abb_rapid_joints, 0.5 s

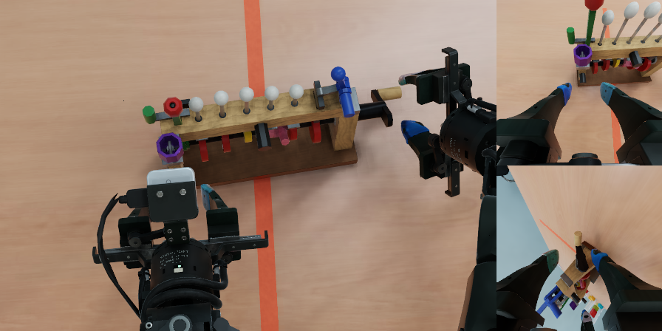R joints 14 6 17 62 73 -26 -45, 363 -177 78, 63 37 -69, -71 -9 -70, 49. L joints 21 -8 28 103 -2 32 24, 257 82 120, 80 4 -59, 4 -100 -1, 43. Camera 40 25 918, 30 -2 -95, -6 -100 0
T_ROB_R: MoveAbsJ [14.2,6.3,17.2,61.6,72.7,-26.3,-44.8], vmax, fine, tool0;
T_ROB_R: g_MoveTo 48.9;
T_ROB_L: MoveAbsJ [20.9,-7.8,28.1,102.5,-1.6,31.8,24.4], vmax, fine, tool0;
T_ROB_L: g_MoveTo 43.5;

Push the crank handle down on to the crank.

T_ROB_R: MoveAbsJ [10.4,7.4,21.3,73.2,69.7,-32.0,-51.3], vmax, fine, tool0;
T_ROB_R: g_MoveTo 59.8;
T_ROB_L: MoveAbsJ [29.6,-6.0,26.5,113.9,3.8,34.0,26.4], vmax, fine, tool0;
T_ROB_L: g_MoveTo 60.0;
